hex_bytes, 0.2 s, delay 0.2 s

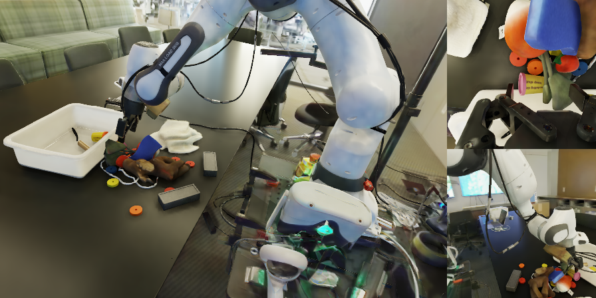R -284 513 839, -23 97 3, -16 -1 -99, 82. Camera 604, 7 52 85, 99 -14 0

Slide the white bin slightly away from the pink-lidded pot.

7A880181580080080004B
